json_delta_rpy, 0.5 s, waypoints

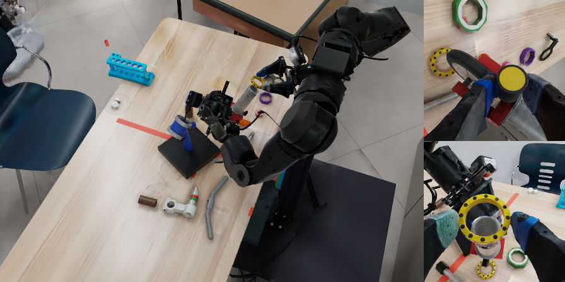R 180 -130 244, 85 53 -3, 53 -85 -5, 45. L 275 -76 137, 6 -65 -76, -8 -76 65, 22. Camera -20 739 1240, 21 -52 -83, -93 -38 0

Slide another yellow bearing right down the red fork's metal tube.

{"right": {"position": {"x": 3.3, "y": 1.7, "z": -8.1}, "rotation": {"roll": -0.3, "pitch": -0.1, "yaw": -0.1}, "grip": 0.00}, "left": {"position": {"x": -0.2, "y": 0.2, "z": 0.0}, "grip": 0.00}}
